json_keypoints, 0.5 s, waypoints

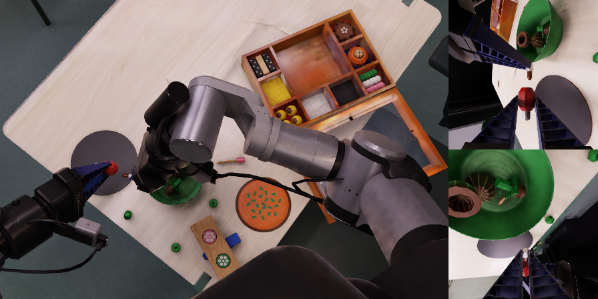R 424 2 77, 12 42 -90, -73 66 21, 10. L 462 42 79, 14 -88 -46, -29 41 -87, 26. Camera 136 -16 1105, 23 -14 -96, -54 -84 0
{"right": {"points": [410.2, -48.2, 185.2, 435.3, -8.0, 73.9, 413.6, 11.7, 80.1]}, "left": {"points": [445.2, 147.5, 134.3, 454.9, 51.5, 59.4, 468.1, 32.7, 99.3]}}

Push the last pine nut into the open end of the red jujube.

{"right": {"points": [416.4, -52.1, 184.4, 439.8, -7.4, 75.1, 425.2, 5.7, 79.1]}, "left": {"points": [445.5, 147.6, 134.4, 458.9, 46.3, 70.8, 464.6, 38.1, 88.2]}}
